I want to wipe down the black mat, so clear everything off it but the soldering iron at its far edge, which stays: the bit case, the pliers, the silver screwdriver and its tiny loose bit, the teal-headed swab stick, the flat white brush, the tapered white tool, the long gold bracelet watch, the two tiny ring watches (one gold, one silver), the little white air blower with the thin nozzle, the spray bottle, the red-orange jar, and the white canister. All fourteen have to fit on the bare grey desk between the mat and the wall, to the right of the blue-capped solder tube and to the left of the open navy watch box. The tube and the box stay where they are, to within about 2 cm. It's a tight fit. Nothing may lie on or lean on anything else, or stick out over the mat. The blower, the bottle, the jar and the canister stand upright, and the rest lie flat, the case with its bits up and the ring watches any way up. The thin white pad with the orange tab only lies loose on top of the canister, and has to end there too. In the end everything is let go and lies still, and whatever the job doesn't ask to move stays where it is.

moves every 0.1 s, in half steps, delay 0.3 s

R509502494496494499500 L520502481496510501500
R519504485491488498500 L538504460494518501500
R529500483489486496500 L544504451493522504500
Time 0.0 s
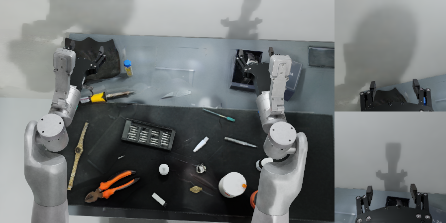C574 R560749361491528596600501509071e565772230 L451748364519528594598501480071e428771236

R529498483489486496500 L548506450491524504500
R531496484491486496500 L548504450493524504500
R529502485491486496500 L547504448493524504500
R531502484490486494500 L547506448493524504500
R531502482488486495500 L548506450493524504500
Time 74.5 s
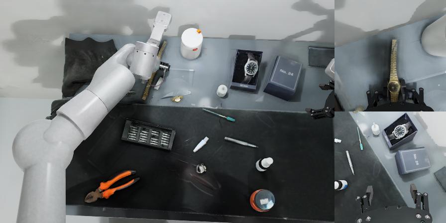C574 R599756330452582531554500584071e624712231 L494802372509594533596500472024e440720291

L501502498500500500491
L502502500500500500494
hold
hold
hold
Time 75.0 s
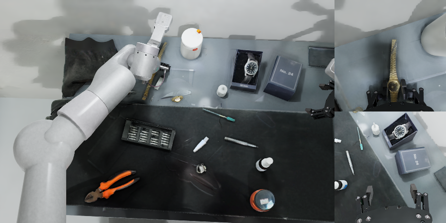C574 R599756330452582531554500584071e624712231 L495803372510594534596500471026e441721291

L502500500500500500506
L502500500500500500506
L500494500
L500488500
L500474500
L497462503
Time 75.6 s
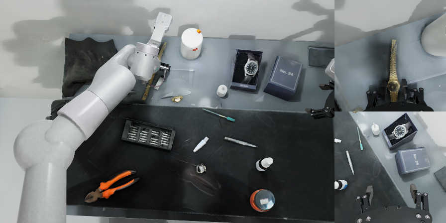C574 R599756330452582531554500584071e624712231 L495803372509594534596500472030e441721291

L495452505
L497448503
L497464505
L497486505e499484502
L497496503
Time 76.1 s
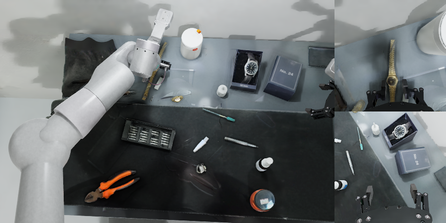C574 R599756330452582531554500584071e624712231 L495796372509594533596500472031e439718291

L493494504
L497496503
L497498503
L499498502
hold
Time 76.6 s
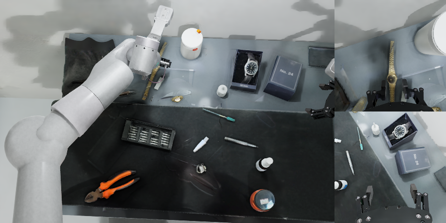C574 R599756330452582531554500584071e624712231 L495793372510594533596500471031e438716292

hold
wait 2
L511500477500504500500
L522500456502508500500
L530502444503512497500
L529504440503512497500
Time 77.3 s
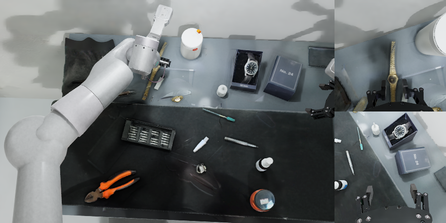C574 R599756330452582531554500584071e624712231 L495793371509594534596501471031e437716292

L528504438501512498500
L530504437501512498500
L531504439503512497500
L530504437503512497500
L526504438502512500500
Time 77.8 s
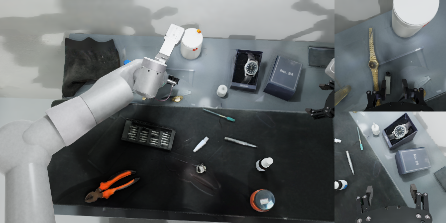C574 R599756330452582531554500584071e624712231 L502792358514592536593501462031e429717290

L529504440502512500500e487524491
L529504440503512497500e487528491
L532504437503512495500
L529502440503512497500
L528504438501512498500
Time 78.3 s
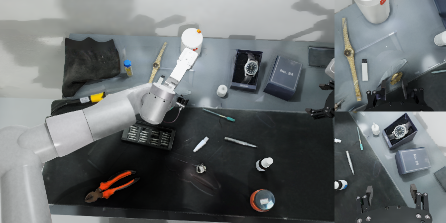C574 R599756330452582531554500584071e624712231 L510792343519591537588501452031e425720288

L528504438501512498500
L529504440503512497500
L529504440503512497500
L528504438501512498500
L519502460500508500500
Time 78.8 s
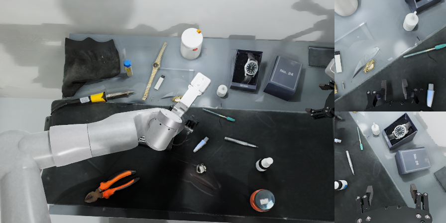C574 R599756330452582531554500584071e624712231 L518792328526589538582500443031e424724287

L518504465502506500500
L520504462501506498500
L521506458500508498500
L512504474
L509508479500504498500e505492505
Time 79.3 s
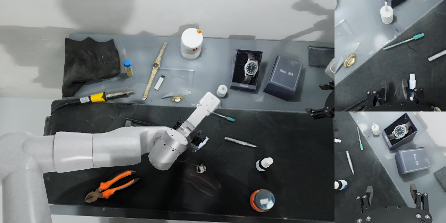C574 R599756330452582531554500584071e624712231 L523793317530588538578500437031e425725287

L510510481501506498500e505490505
L509508486502506500500
L508508484
L508506484502504500500
L508508484
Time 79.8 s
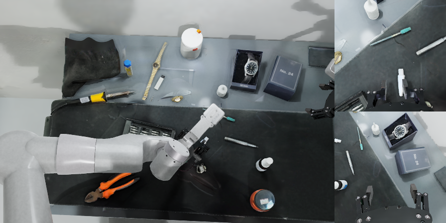C574 R599756330452582531554500584071e624712231 L526795311533587537575500434031e426726287

L508510484
L507508488500502498500
L504504491e501492504
L502502493e501490504
hold
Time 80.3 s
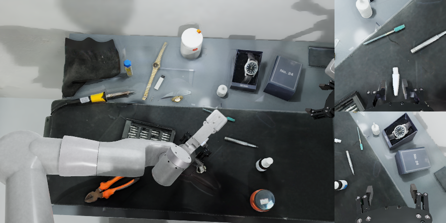C574 R599756330452582531554500584071e624712231 L527796308534586537574501432031e427726287

hold
hold
L507510502
L512522507
L508528508
L506524507
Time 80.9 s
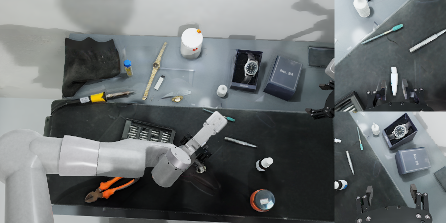C574 R599756330452582531554500584071e624712231 L528797308534586537573500432031e427726287

L506518507
L505514505
L502512501498500500486
L500508500498500500486
L500504500500500500481
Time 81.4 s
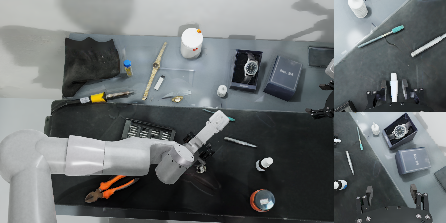C574 R599756330452582531554500584071e624712231 L530802310534586537573500432031e430727287

L500504498500500500488
L500502498500500500495
L500502498500500500495
L500502498500500500495
L500496498
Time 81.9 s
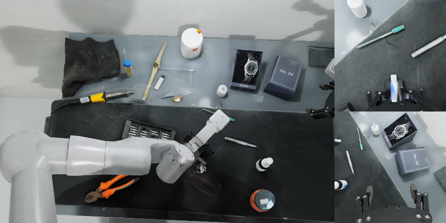C574 R599756330452582531554500584071e624712231 L530803310534586537573500432013e430728287

L500492498
L498478500
L499464504
L500454508
L499450506
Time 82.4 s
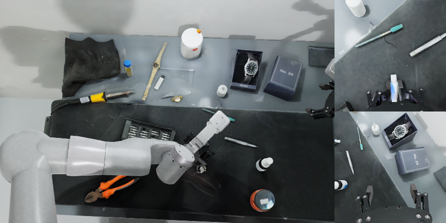C574 R599756330452582531554500584071e624712231 L530802309535587536573499432013e430727287

L498466507
L498486507
L497496505
L497496505
L497496505
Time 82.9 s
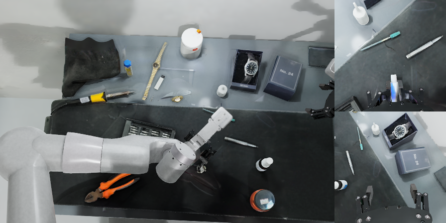C574 R599756330452582531554500584071e624712231 L531793309535586536573499432013e429724288

L499498502
hold
hold
L496498526500494500490
L492496551500488500490
L491494566500486500490
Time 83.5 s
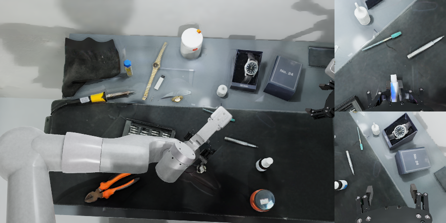C574 R599756330452582531554500584071e624712231 L530793310535586537573500432013e429724288

L493494567500484500490
L493492567500484500490
L493494565500486500490
L493494567500484500490
L493494567500484500490
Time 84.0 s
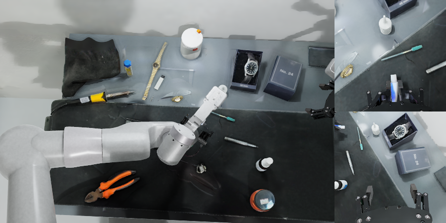C574 R599756330452582531554500584071e624712231 L528792324530587540581500441013e430722289

L493494567502486500490
L493494567500484500490
L493496565500484500490
L495496567502486500490
L493504565500486500490e533510498
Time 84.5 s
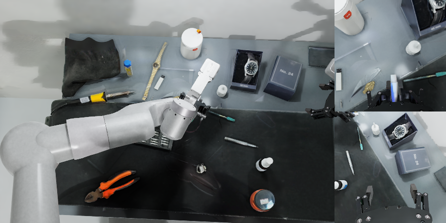C574 R599756330452582531554500584071e624712231 L525791341523587544588500453013e434721290

L493506567500484500490e539514499
L495524557498484499490
L496534552500484500490
L497544532500488500490
L502548510500494500490
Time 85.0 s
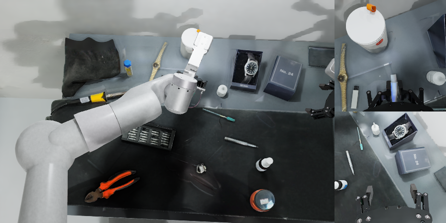C574 R599756330452582531554500584071e624712231 L522791359517586547594500466013e442722290

L500542500
L501534496
L501524498
L503520497
L503512497500500500514
